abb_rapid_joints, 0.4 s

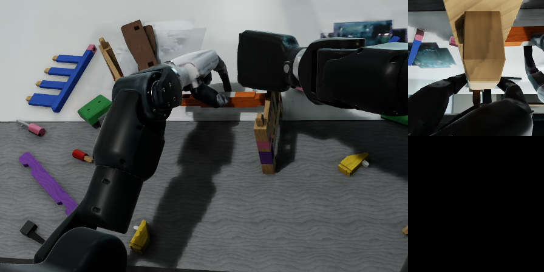R joints -77 -36 97 18 -59 0 -8, 569 -67 93, 71 -1 -71, 1 100 0, 18, tips 3 92 172, 5 134 184, -7 91 119, -28 92 121, -46 95 119. L joints -48 -10 5 26 87 13 -42, 570 10 43, 4 -47 -88, 100 -1 6, 11, tips 14 109 162, 16 146 169, 22 103 108, 41 105 108, 58 110 105. Camera -27 -184 720, 58 25 -77, 16 -97 -19
T_ROB_R: MoveAbsJ [-77.5,-35.7,96.5,18.2,-59.2,-0.1,-7.8], vmax, fine, tool0;
T_ROB_R: g_MoveTo 17.9;
T_ROB_R: Set_thumb [2.7,91.7,172.0];
T_ROB_R: Set_index [5.1,134.0,184.0];
T_ROB_R: Set_middle [-7.3,90.6,119.1];
T_ROB_R: Set_ring [-27.5,92.3,121.5];
T_ROB_R: Set_little [-45.9,95.0,119.3];
T_ROB_L: MoveAbsJ [-47.8,-9.9,4.8,26.3,86.7,13.0,-41.7], vmax, fine, tool0;
T_ROB_L: g_MoveTo 10.8;
T_ROB_L: Set_thumb [13.7,109.4,162.1];
T_ROB_L: Set_index [16.0,146.4,168.6];
T_ROB_L: Set_middle [21.7,102.8,107.9];
T_ROB_L: Set_ring [41.2,105.4,108.4];
T_ROB_L: Set_little [57.9,109.9,104.6];

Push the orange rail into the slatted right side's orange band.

T_ROB_R: g_MoveTo 0.0;
T_ROB_R: Set_thumb [2.9,91.1,172.2];
T_ROB_R: Set_index [5.1,133.4,183.9];
T_ROB_L: MoveAbsJ [-49.2,-10.6,4.0,27.5,88.4,14.2,-42.4], vmax, fine, tool0;
T_ROB_L: g_MoveTo 0.0;
T_ROB_L: Set_thumb [13.7,108.8,162.3];
